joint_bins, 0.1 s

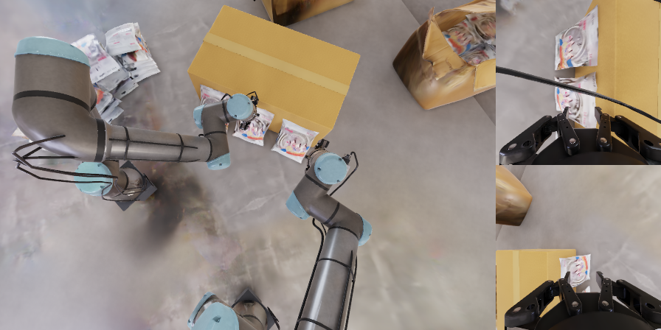R joints 100 -70 103 -143 -86 -100, 626 -114 342, 33 13 -93, -87 -34 -36, 60. L joints 54 -67 111 -145 -72 34, 606 202 257, 33 13 -94, 87 34 35, 59. Camera 307 -76 1165, 14 14 -98, 70 -71 0

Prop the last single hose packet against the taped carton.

128 128 128 128 128 128 175 126 117 134 133 128 126 173
